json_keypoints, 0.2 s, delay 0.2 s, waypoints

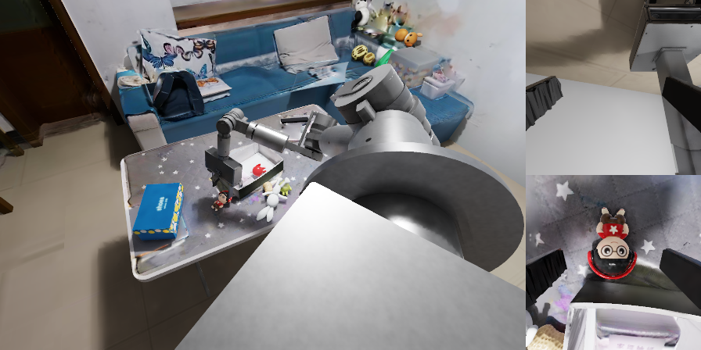R 581 -467 87, 1 21 -98, 100 -6 0, 89. L 542 450 161, -73 0 -68, 0 -100 0, 96. Base. Head -52 48. Camera 40 -49 918, 41 -53 -75, -80 -60 -1
{"right": {"points": [579.9, -491.6, 204.1, 526.8, -463.6, 86.9, 635.4, -469.9, 86.6]}, "left": {"points": [629.6, 449.7, 243.2, 541.9, 391.6, 161.2, 542.3, 507.6, 160.8]}, "base": [0.0, 0.0, 0.000], "head": [-0.916, 0.839]}

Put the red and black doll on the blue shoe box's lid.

{"right": {"points": [580.0, -491.9, 189.5, 527.0, -464.5, 72.0, 635.5, -470.3, 72.0]}, "left": {"points": [628.5, 449.7, 245.2, 542.1, 391.8, 161.9, 542.5, 507.8, 161.5]}}
